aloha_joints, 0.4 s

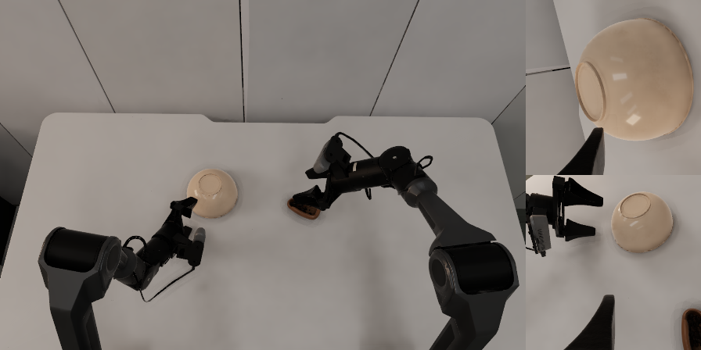R joints 3 112 -73 61 58 -86, 389 -103 205, 12 77 -63, 84 -42 -34, 78. L joints -19 126 -29 16 -54 89, 373 171 58, 74 -38 -56, -51 23 -83, 88. Camera 24 14 1043, 42 -3 -91, -2 -100 2
[-0.329, 2.201, -0.510, 0.283, -0.948, 1.557, 0.88, 0.058, 1.950, -1.275, 1.062, 1.012, -1.498, 0.78]

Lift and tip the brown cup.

[-0.302, 1.904, -0.479, 0.270, -0.759, 1.377, 0.88, 0.081, 2.059, -1.310, 0.912, 0.886, -1.619, 0.88]
